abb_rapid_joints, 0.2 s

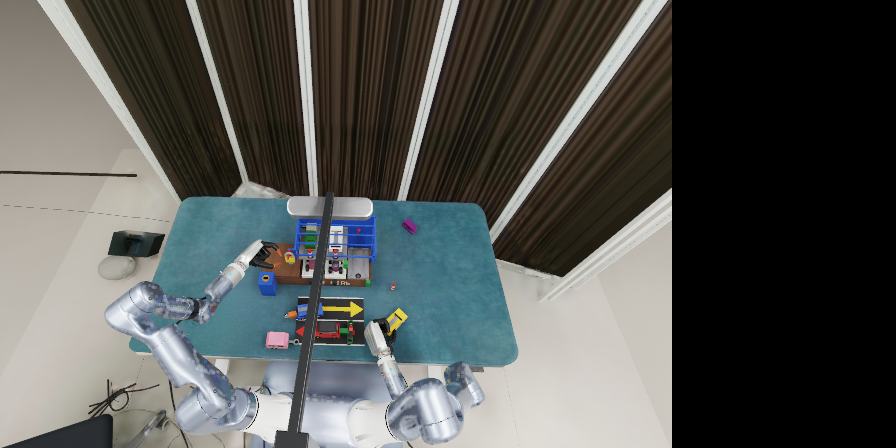R joints 22 -112 -8 -80 -78 85 -115, 324 -204 36, 51 -48 -71, 69 72 0, 40, tips -23 94 112, -39 127 134, -34 77 77, -48 82 64, -65 80 58. L joints -60 -50 5 -108 54 51 -46, 454 176 251, 1 -93 -36, 100 3 -5, 22, tips -6 100 113, 12 116 145, 13 82 72, 32 78 72, 49 80 66. Camera -93 -35 1273, 56 3 -82, 5 -100 0
T_ROB_R: MoveAbsJ [22.0,-112.4,-8.3,-80.2,-78.3,85.3,-115.4], vmax, fine, tool0;
T_ROB_R: g_MoveTo 40.4;
T_ROB_R: Set_thumb [-23.0,93.9,111.9];
T_ROB_R: Set_index [-39.3,127.1,133.7];
T_ROB_R: Set_middle [-34.3,77.5,77.0];
T_ROB_R: Set_ring [-47.6,81.6,64.5];
T_ROB_R: Set_little [-65.2,80.3,58.1];
T_ROB_L: MoveAbsJ [-60.5,-49.7,4.6,-107.8,53.7,51.3,-46.1], vmax, fine, tool0;
T_ROB_L: g_MoveTo 21.6;
T_ROB_L: Set_thumb [-5.7,100.4,113.1];
T_ROB_L: Set_index [12.1,116.4,145.3];
T_ROB_L: Set_middle [13.1,81.7,71.5];
T_ROB_L: Set_ring [32.4,78.5,72.2];
T_ROB_L: Set_little [49.3,80.1,65.6];

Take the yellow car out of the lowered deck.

T_ROB_R: MoveAbsJ [22.1,-112.6,-8.4,-80.1,-78.4,85.3,-115.2], vmax, fine, tool0;
T_ROB_R: g_MoveTo 25.1;
T_ROB_R: Set_thumb [-23.1,93.9,112.0];
T_ROB_R: Set_index [-39.3,127.0,133.7];
T_ROB_L: g_MoveTo 28.6;
T_ROB_L: Set_thumb [-5.8,100.9,112.3];
T_ROB_L: Set_index [12.1,116.3,145.2];
